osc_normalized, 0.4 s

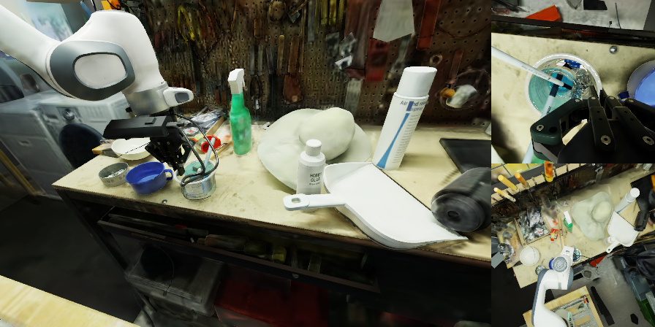R 432 -257 63, 0 -7 -100, -7 100 -7, 8. Camera 63 -571 365, 79 27 -55, 27 -96 -8

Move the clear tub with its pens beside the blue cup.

[-0.003, -0.001, 0.002, -0.003, 0.001, -0.005, 0.36]
